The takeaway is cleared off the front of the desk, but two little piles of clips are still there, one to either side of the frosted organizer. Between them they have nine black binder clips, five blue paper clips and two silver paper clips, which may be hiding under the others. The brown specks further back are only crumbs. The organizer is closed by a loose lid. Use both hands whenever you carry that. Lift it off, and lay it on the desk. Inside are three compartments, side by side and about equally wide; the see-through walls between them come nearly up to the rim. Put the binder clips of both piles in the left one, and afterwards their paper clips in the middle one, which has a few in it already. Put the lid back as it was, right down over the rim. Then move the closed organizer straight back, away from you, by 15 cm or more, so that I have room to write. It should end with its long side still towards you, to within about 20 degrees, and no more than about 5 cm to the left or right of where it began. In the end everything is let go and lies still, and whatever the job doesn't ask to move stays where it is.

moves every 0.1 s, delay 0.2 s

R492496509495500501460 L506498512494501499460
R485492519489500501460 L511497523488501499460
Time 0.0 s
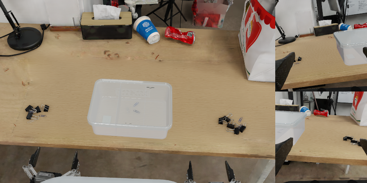C549 R554687354502507600600495498101e553683188 L449681360508502600599507492101e434684195

R478479526489499502460e515531543 L515485530488502499460e478532550
R477476528489499503460e518536556 L515484531488502498460e474534562
R480480522493498501464 L513485524492502500466
R481480524493499502476 L512486524492501499478
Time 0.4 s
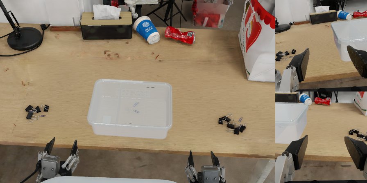C549 R549687361502525597600497499055e556691199 L452683368509521597599504490054e430692207

R480487527488500502490e632497621 L512493527488501499492e376484601
R481484525490498501500e649478631 L511490526491503502500e375466602
R485497527484498497500e632460645 L508499527487503503500e397452607
R487503533479499495500e594450649 L505501533484502503500e428449607
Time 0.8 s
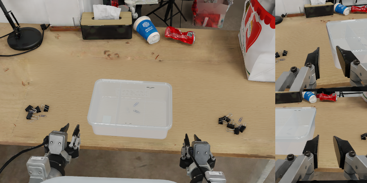C549 R541680370499532595600505499025e570698224 L458679377512533594599498488027e409695235

R494503532480500494500e560452627 L502497531487501502500e459458585
R498501537481500494500e536451614 L500494533489500502500e475460573
R498497542483500496500e517454596 L502496533489501501500
R499492538489500498500e504466567 L500496530491501501500
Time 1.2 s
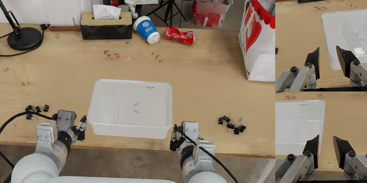C549 R534681378495551586600507501025e598689260 L462681386514552584599496486027e385680269

R499493531492501500500 L498497527491500500500e492467541
R498500523492501500500 L498500523491500500500e492466536
R497500521494500501500e502477528 L496498523493500501500
R498500517495500500500e507475522 L498500518494500501500
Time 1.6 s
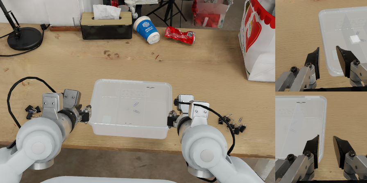C549 R534681391495565575600507501025e602677286 L464681396517564575598493484027e382668288

R503500511497501499500 L498500512497499501500
R501500509497500500500 L499500509498500500500
R499502508497500500500e508480511 L501501508497500500500e494478512
R500500509497500500500e510475513 L499500509496500500500e494474513
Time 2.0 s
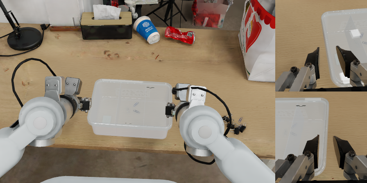C549 R533681396494570571600508500025e603670294 L464681402516569570599493485027e382660297

R502500509 L498499510497500501500
R502500509498501500500 L497500510497500500500
R499502508497501500500e505480511 L500501508496500500500e498482510
R499501505e510475510 L499500506e494477508
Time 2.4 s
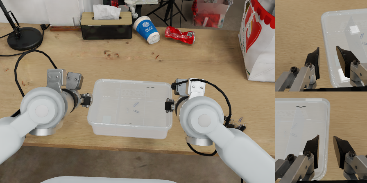C549 R532681399494573568600508500025e605663298 L464682404516573567598492485027e381653301

R504499503 L497497504
R503500501 L498499501
hold
hold
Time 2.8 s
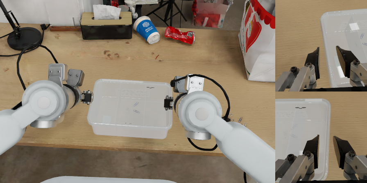C549 R532682401494574567600509500025e607658300 L464682406516575565598492485027e380648304

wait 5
R500510500 L501510499
R501518501 L502518497
R502519499499499500500e510489497 L502519495e494492497
R501515499e512483500 L502515496e493486498
R503510501 L501510499
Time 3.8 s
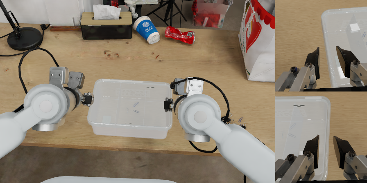C549 R532686401493574567600509500025e607658300 L464685406516574565599491485027e380649303

R501510500 L502511498
R501509500e506488501 L501510498
R501508500e507484503 L501508498e496488501
R502506501 L501507499e495485502
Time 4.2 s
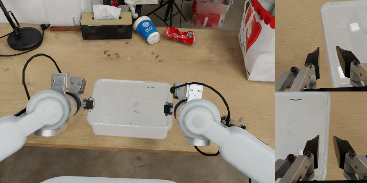C549 R532690401493574567600509501025e610654299 L465689405516574565599492485027e379645303

R500506500 L499506501
R500508500 L500508500
R500507499e503491502 L500507499
R500506499e503490502 L500506498e498494500
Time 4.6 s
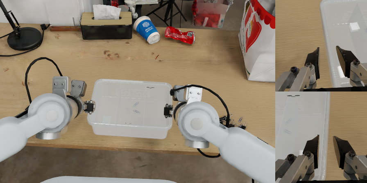C549 R532692402493574567600509501025e612650299 L465692405516574565599492485027e378642303

R501506498 L500506498e498493500
R501506498 L499506497
R501506498 L500506497
R501506498 L500506497
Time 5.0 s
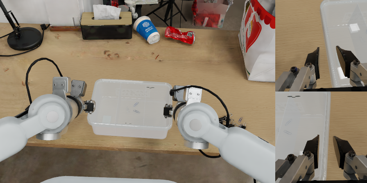C549 R532692402493574567600509501025e613648300 L465692406516574566599491485027e377641303

R501506497 L500506497
R501506497 L500506497
R501506498 L500506497
R501504498498500499475 L500504497499500500474
R501502497498500499475 L500502497499500500474
R501497498499500499484 L499497497499500501484
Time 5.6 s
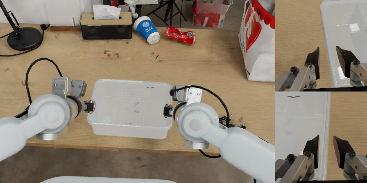C549 R532692402493574567600509501020e613648300 L465692406517574566598491485022e377641303

R498492498 L501492498
R498484499e503484505 L501484499e498485503
R499477501e503480506 L501478500e497481504
R499483501 L502484501
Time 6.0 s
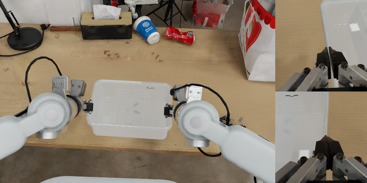C549 R533691401493575566600509500003e613647301 L464691405516575564599492486003e377640304

R499493500 L502494500
L502500499
L502500499
L502500499
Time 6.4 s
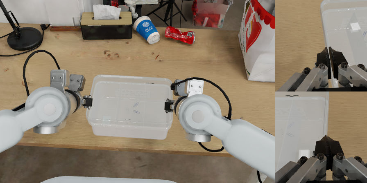C549 R532686401493575566600509500003e613642302 L464686405516575565599492486003e377635305

L502500499
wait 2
R500496515 L502496514
R500493529 L502492529
R500492530 L502491530
R500495531 L501494531
R500498535e489488515 L501497535e513488518
R500499535e488485515 L501498535e513485518
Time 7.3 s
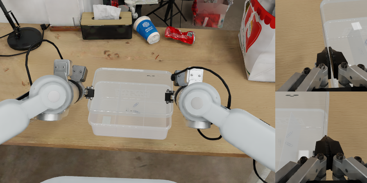C549 R533684410494575566600508501003e610641306 L465684414515575565599493485003e381634310

R500499535 L501498536
R500500537 L501499537
R500501534 L501500535
R500501534e484486515 L501500535e518486518
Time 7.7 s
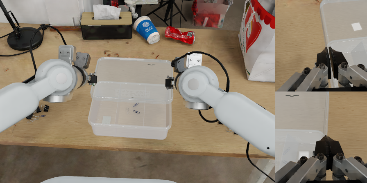C549 R534684424493575566600508501003e606637312 L466684428516574565599492485003e387631316

R500501536e482482516 L501500537e520483519
R500498535 L500498535
R500499535 L500498535
R500501537 L500500537
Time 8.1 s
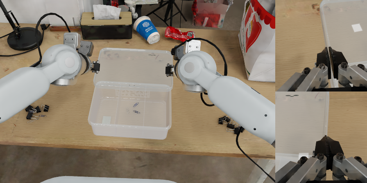C549 R535684438493575566600508501003e599632318 L468684442516575565599492485003e395627323

R500501534e476485515 L500500535e526485517
R500513527e479488512 L500512528e523489514
R499524523 L499522524
R499527516 L499526516
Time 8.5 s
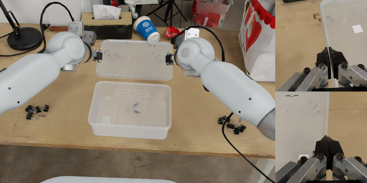C549 R536685451493575566600508501003e591629323 L468685455516575565599492485003e405625329

R499532507 L500531507
R499534502 L500533502
R499535498e495507501 L500535499e506507502
R499530498e495504501 L500529499e505503502
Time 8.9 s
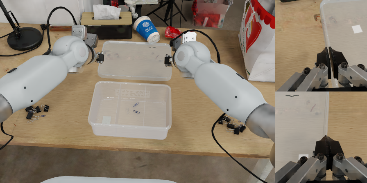C549 R537694457493574567600508501003e585630326 L469694461516574565599492485003e411626332

R499522500 L500521500
R498518500 L500517501
R499517499 L500516500
R499512500 L500511500
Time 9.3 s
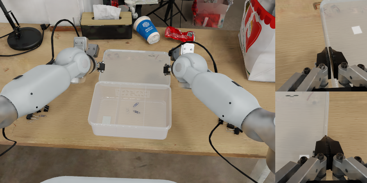C549 R537704457493574566600508500003e584633326 L469705460516574565599492485003e413629333

R498510500 L500509500
R499509500 L500508500
R499511500e497497502 L501509500e503497502
R499510500e497497502 L501509500e504497502
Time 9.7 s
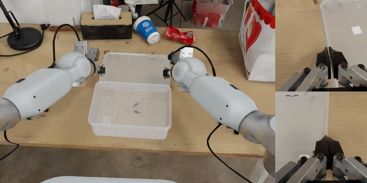C549 R536708457493575566600508501003e583634327 L469709460516574565599492485003e414630333

R499507501 L500507501
R499505501 L500506501
R499505500 L500505500
R499505499 L500505498
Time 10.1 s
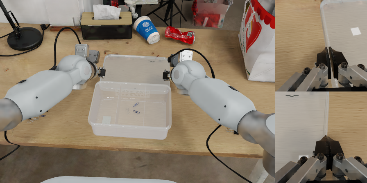C549 R537711457493575566600508500003e582634327 L469711461516574565599492485003e415630333

R498505498 L500505498
R498505498 L500505498
R499505498 L500505498
R499505498 L500505498
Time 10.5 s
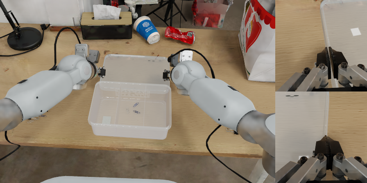C549 R537711457493574567600509500003e582634327 L469711461516574565599492485003e415630333

R499505498 L500504498
R499504498 L500504498
R499502498500500500523 L500502498499500500524
R499499498500500500523 L500500498499500500524
R502486496499500500518 L498486496500500500519
R506472494499500500506 L496473494500500499506
R513461493500497499514 L489462493500503500514
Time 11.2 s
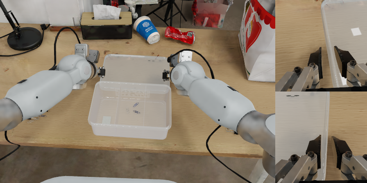C549 R536711456494575566600508500021e583633327 L468711460515575565599492486022e414629333

R518461489499493498513 L484458493499506502513
R522470485496488495509 L480467490498511505509
R523478483494485493500e520464492 L481476489497515507500
R525483482494484492500e515461493 L477483488495516508500e494464496
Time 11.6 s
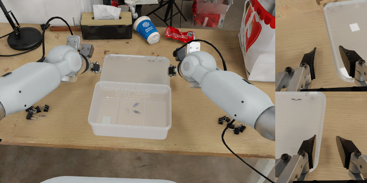C549 R541700451490577563599506508035e590626324 L464701456518577561598494479037e407622331

R528484482495484491500 L475483488495516508500e498462497
R529486482494484492500 L469482490497515510500
R529487482494484491500e493446496 L471484489496515509500
R534488484495484489500 L473487488496515508500
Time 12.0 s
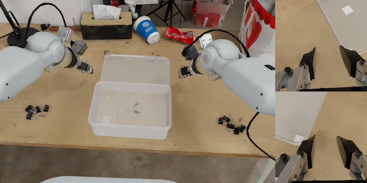C549 R547695442483584551595500532036e596611321 L457696449524583550589502455038e405611329

R531491482495484490500 L473486489496515508500e510472500
R527496480494485492500 L476490487496516508500e513473501
R525498480494484492500e489476499 L471491488497516510500
R525501481494484492500e485477500 L472496487496516509500
